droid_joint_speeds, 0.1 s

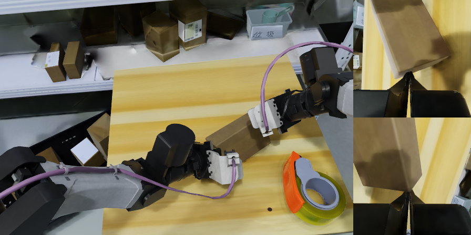R joints 8 111 82 -36 -37 -107, 448 -171 188, 24 64 -73, 76 35 55, 0. L joints -44 108 52 28 7 53, 358 -33 165, 54 -71 -46, -73 -12 -67, 0. Camera -2 -3 794, 59 8 -81, 5 -100 -6

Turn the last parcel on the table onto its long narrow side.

[-0.05, -0.14, -0.23, 0.05, -0.03, -0.20, 1.00, -0.14, 0.02, -0.14, 0.21, -0.13, 0.49, 0.99]
